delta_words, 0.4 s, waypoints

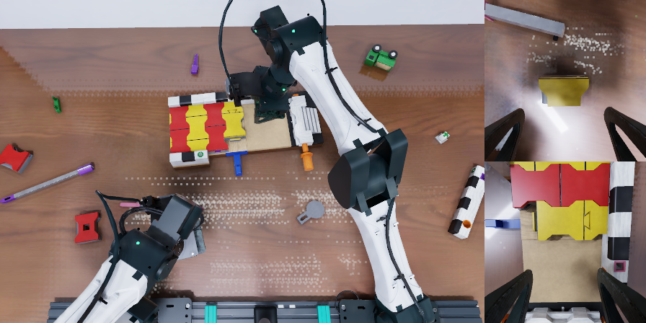R 19 689 390, -34 94 -3, -10 -1 99, 63. L -161 750 106, -6 96 27, 97 -1 23, 80. Camera 794, -2 93 35, 100 2 0

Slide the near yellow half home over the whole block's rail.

R left 3 up 1 tipleft 1 close 1 L left 4 down 18 away 1 tipnear 1 close 1
